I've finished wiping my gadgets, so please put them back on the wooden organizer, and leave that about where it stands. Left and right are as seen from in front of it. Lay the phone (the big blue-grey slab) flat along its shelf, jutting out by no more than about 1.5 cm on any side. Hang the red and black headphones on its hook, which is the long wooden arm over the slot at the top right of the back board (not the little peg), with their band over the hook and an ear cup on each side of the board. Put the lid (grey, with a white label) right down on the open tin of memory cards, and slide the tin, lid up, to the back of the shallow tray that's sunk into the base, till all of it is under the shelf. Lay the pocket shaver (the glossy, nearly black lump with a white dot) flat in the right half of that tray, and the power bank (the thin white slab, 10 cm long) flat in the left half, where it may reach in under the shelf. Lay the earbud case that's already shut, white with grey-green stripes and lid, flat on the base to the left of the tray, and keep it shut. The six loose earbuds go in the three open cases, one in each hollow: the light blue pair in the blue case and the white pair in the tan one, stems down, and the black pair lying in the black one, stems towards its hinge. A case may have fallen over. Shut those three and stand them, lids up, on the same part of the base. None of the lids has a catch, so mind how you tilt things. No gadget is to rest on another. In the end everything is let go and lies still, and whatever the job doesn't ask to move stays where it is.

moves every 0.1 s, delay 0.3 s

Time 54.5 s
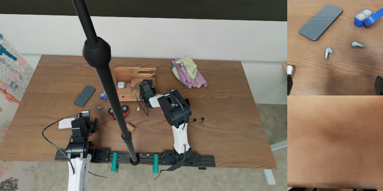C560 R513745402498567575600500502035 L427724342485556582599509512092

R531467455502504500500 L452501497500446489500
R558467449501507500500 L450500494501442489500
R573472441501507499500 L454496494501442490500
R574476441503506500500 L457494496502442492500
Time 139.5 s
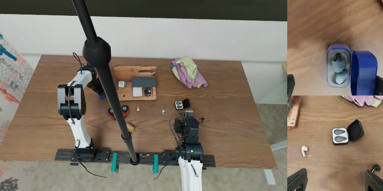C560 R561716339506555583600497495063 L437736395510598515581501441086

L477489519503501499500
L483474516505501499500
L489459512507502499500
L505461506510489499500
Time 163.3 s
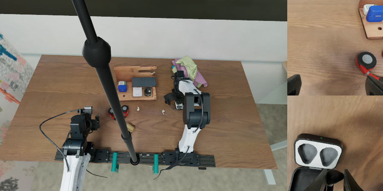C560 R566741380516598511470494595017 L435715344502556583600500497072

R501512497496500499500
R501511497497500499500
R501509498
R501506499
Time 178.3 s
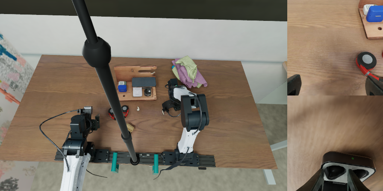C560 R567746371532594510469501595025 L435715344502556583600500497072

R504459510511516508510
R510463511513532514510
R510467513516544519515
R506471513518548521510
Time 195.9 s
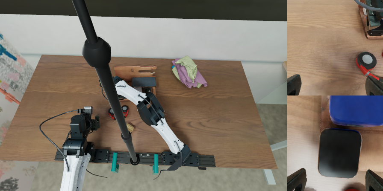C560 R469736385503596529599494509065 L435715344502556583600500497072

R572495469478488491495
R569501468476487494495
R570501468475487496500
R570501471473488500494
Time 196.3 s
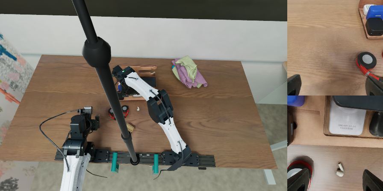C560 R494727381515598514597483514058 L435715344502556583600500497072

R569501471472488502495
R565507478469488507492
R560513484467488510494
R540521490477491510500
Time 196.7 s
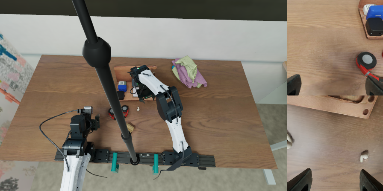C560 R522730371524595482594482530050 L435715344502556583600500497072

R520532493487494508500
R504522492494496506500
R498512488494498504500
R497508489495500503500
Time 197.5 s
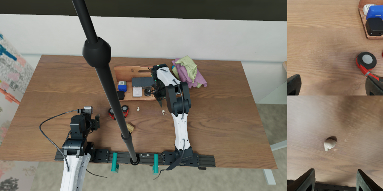C560 R540735368520590462591498541045 L435715344502556583600500497072

R498505495
R498502498
hold
hold
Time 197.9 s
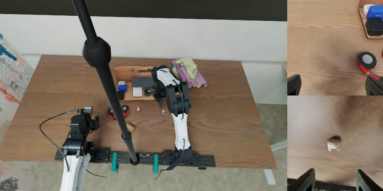C560 R540737366518589459592500540045 L435715344502556583600500497072

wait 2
R501510497
R500517495500499500500
R501519492
R501516494
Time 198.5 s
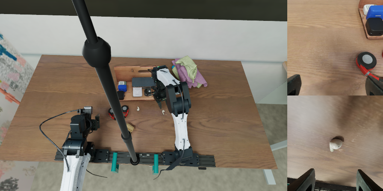C560 R539738366517590459592501540045 L435715344502556583600500497072

R501514495
R501511495
R500509496
R500508496
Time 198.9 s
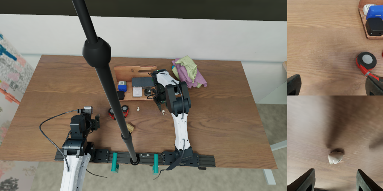C560 R540744364517590459592501540045 L435715344502556583600500497072

R500508497
R501508497
R501508497
R500506497
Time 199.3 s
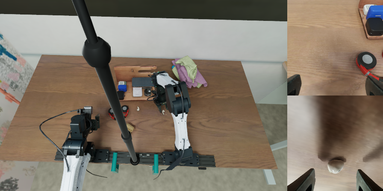C560 R540747364517590459592501540045 L435715344502556583600500497072

R500503498
hold
hold
hold
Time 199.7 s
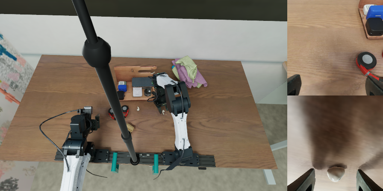C560 R540749363517589459592501540045 L435715344502556583600500497072

R500501499499499499495
R500501499499499499495
R500500500499500499494
R500499500500500500494
R500499501500500500494
R500499501500500500494
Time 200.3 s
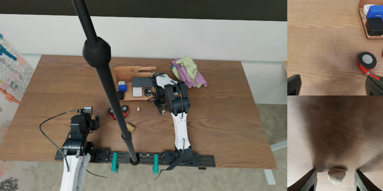C560 R540749363517589458591501540040 L435715344502556583600500497072

R500499501500500500494
R500499501500500500494
R500499501500500500494
R499499501500500500494
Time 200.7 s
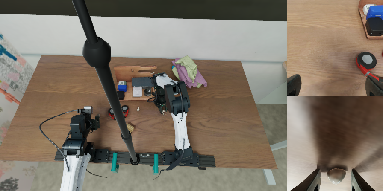C560 R540750362517589458591501540031 L435715344502556583600500497072

R499499502501500500494
R499500502501500500494
R499500502501500500494
R499500502501500500494
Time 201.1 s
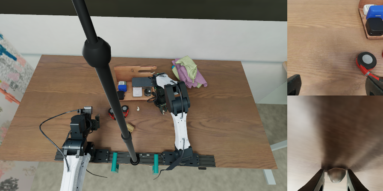C560 R540749362517589457591501540022 L435715344502556583600500497072

R500500502501500500494
R500500501501500500495
R500500501501500500495
R498481507504500501507
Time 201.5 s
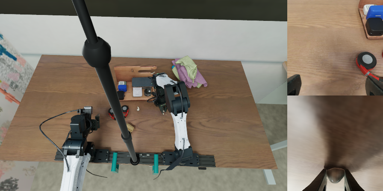C560 R540749362518589457591501541018 L435715344502556583600500497072

R496462512507500502500
R482453496516503506500
R468449477525506511500
R453448457531509515500
R446453448532512518500
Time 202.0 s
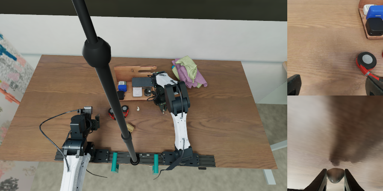C560 R540746363517590459591501541018 L435715344502556583600500497072

R445463445531514519500
R448469444531517519500
R449475446531519519500
R452478449531522519500
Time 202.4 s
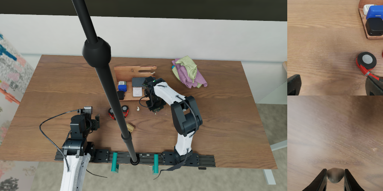C560 R523731353502600496592500540018 L435715344502556583600500497072

R457492458533525518500
R461503467535527516500
R468520481536528516500
R472532495539528517500
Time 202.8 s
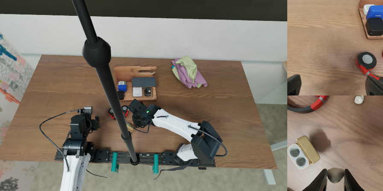C560 R494722332475590535592510538018 L435715344502556583600500497072

R496535504529522506500
R500500500500500500500
R500500500500500500500
R505501504
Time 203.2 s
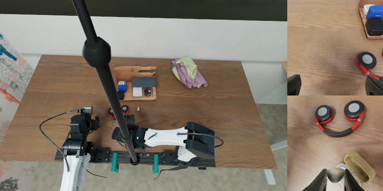C560 R481724329468573561595522523018 L435715344502556583600500497072

R508496508501504499500
R504494506501503502500
R503494506501503502500
R503494506501503502500
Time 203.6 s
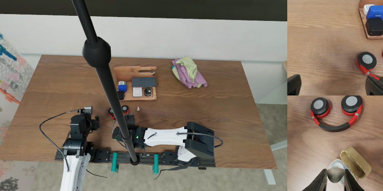C560 R481725328469575559595519525018 L435715344502556583600500497072

R509486525502504504500
R514478542502504506500
R532478541503503505500 L524503499487510497500
R547485527502500502500 L547506498473521494500
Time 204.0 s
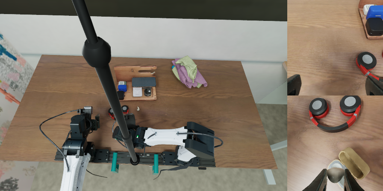C560 R482725329470575559595519523018 L435715344502556583600500497072

R564499518502499499500 L564512493463525497506
R574509518502500497500 L569514489462524500506
R580513514503501495500 L574515480462523507506
R580512510504500494500 L576512475463521512500
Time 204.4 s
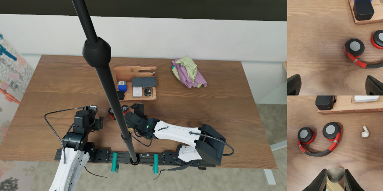C560 R497718344472571565596525514018 L447719342517576563598497478075

R578506503506501493500 L578511476468518517505
R577503498507501492500 L577513478473517520500
R574496489509502490500 L548518484485509514500
R571491482511503487500 L518523489494502506500
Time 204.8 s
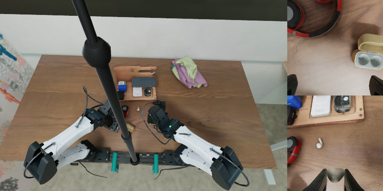C560 R527719350482568571597522503018 L472727332513598513586496449082

R561495472511502483500 L501514494
R553501467511502480500 L497510493
R527508477506497485500 L497506494
R506508492502493490500 L498505494
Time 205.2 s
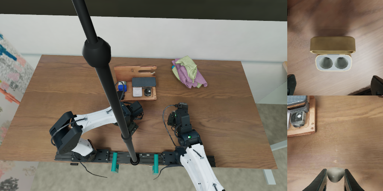C560 R553715345499561579599514491018 L483732329501600501582500442084

R493510499498490495500 L498505494
R493511499498493498500 L498505494
R495511499498495499500 L499503496
R496511499498497500500 L500502498
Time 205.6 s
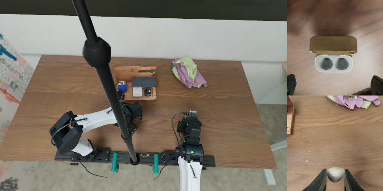C560 R564713338511553584599501487018 L483733328501600501582500443084

R497508499
R499504500
R499502500
hold
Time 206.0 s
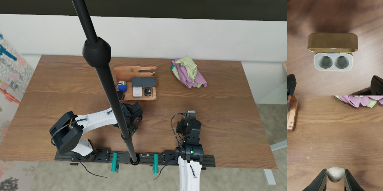C560 R563715338508554584600499491018 L482733327500600501582500443084

hold
hold
hold
L500511499
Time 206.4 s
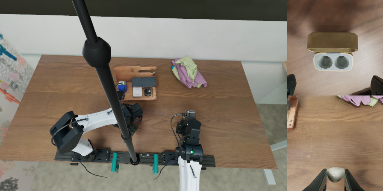C560 R563716338508555583600499492018 L482734327500600500582500443084

L500520499
L497523498
L497519498
L499515499
L499512499
L499510499
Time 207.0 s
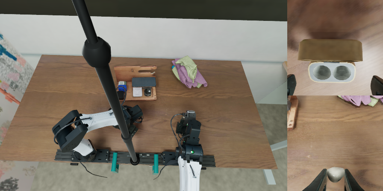C560 R563716338507555583600499492018 L482740327500600501582500443084

L499508499
L500507500
L499507500
L499508500
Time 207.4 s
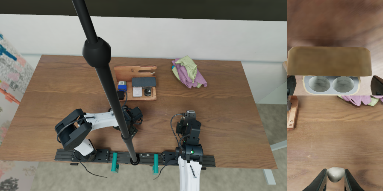C560 R563716338507555583600499492018 L482744327500600501582500443084

L499506499
L499503499
hold
hold
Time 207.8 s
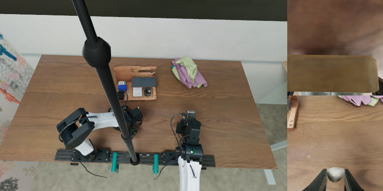C560 R563716338507555583600499492018 L482747327500600501582500443084

hold
L501500500500500500495
L501500501500500500495
L500500501500500500490
L500499501500500500490
L501499501500500500490
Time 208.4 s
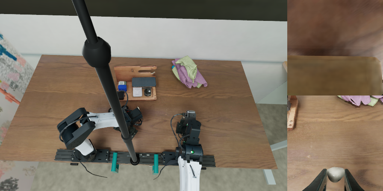C560 R563716338507555583600499492018 L482747327500600500582500443081

L501499501500500500490
L501499501500500500490
L501499501500500500490
L501499501500500499490
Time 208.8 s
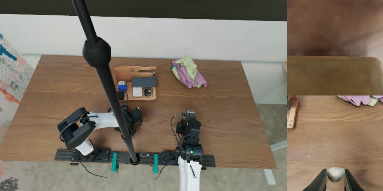C560 R563716338508555583600499492018 L482748327500600500582500443066

L501499501500500499490
L501499501500500500495
L501499501500500500495
L506478505502500497495
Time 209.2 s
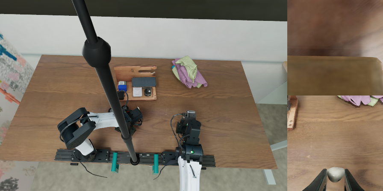C560 R563716338508555583600499492018 L482748327499600500582500443058

L512457509504500494505
L518454513508517493500
L522459516510534492500
L518479513509547498500
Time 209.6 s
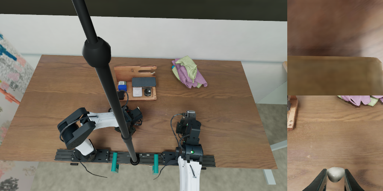C560 R563716338508555583600499491018 L481744326497600499582501443058

L517492510508555502500
L518494511509558503500
L518494512509559503500
L520491514510560502500
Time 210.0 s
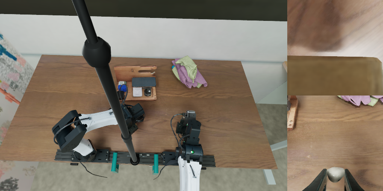C560 R563716338508555583600499491018 L487736329505600504558501418058

L522489515511561501500
L523489514511561501500
L523489513510561500500
L520489518510560501500
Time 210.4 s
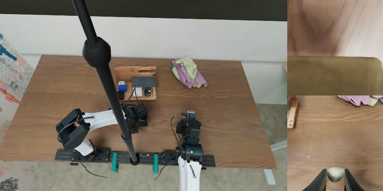C560 R563716338508555583600499491018 L491736331506600507513506401058

L517489522510558501500
L517492521510558500500
L517496519509558500500
L511507510504543502500
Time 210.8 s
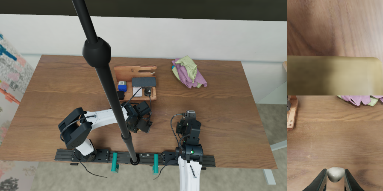C560 R563716338508555583600499491018 L496734335510599510456514411058

L505515503499527504500
L500519500496514505500
L499519499495507505500
L500515500496504503500
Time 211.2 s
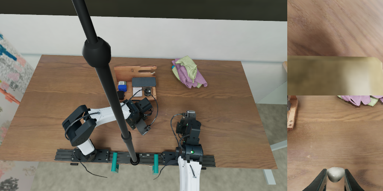C560 R563716338508555583600499491018 L499736339513599510420516443058

L501511501497502502500
L497512495497502503500
L493516488496503505500
L495513489497503504500
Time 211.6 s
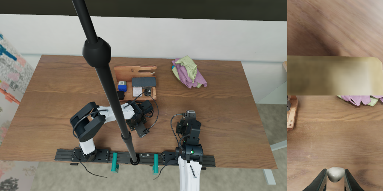C560 R563716338508555583600499491018 L497743337505600504414506449058

L495510492497502503500
L496506494498502502500
L497504495
L497503495
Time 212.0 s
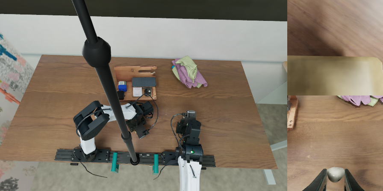C560 R563716338508555583600499491018 L496746336501600501414501449058

L497503495
L497503495
L498503496
L499502497
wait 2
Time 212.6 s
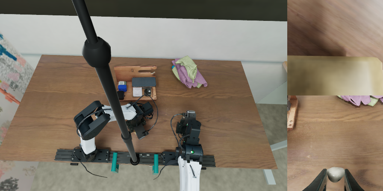C560 R563716338508555583600499491018 L495747335500600500413500450058

hold
L500500499500500500514
L501500500500500499509
hold
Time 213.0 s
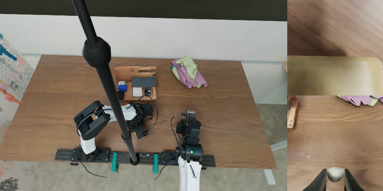C560 R563716338508555583600499491018 L495747335499600500413500451058

hold
hold
hold
hold
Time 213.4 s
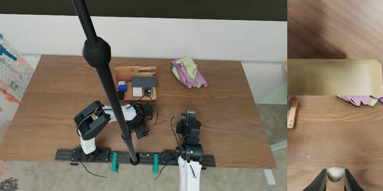C560 R563716338508555583600499491018 L495748335500600500413500451067

L505476504502500497500
L510452508504500495500
L512440510505500493507
L517436513507499491507
L510458530511499499495
L506479549515498507491
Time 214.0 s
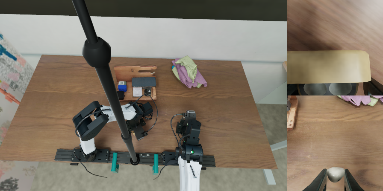C560 R563716338508555583600499491018 L494742334498600498413497451069

L511490563524499513490
L513496567530500517490
L506493572532498518490
L501487577532496518490
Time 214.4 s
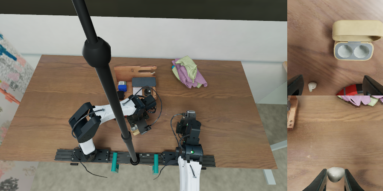C560 R563716338508555583600499491018 L499731341500600508413504452064

L493499554523497514490
L489513531514498511493
L486511515507498508500
L486508509503498507500
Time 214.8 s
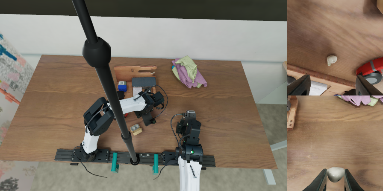C560 R563716338508555583600499491018 L503734361484592535412503452047

L489502508503498504500
L491499509503498503500
L491499508503498503500
L492499508503498503500
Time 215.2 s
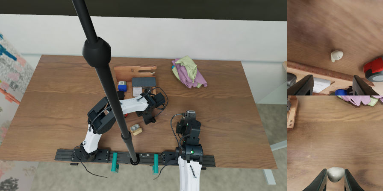C560 R563716338508555583600499491018 L502737363480590538412501452044

L493499506502499503500
L496500504
L498500502
hold
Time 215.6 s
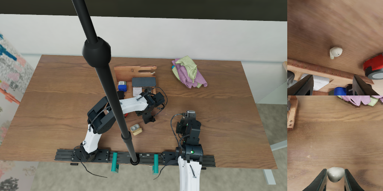C560 R563716338508555583600499491018 L501736364479589540413501451044

hold
hold
hold
L500509502
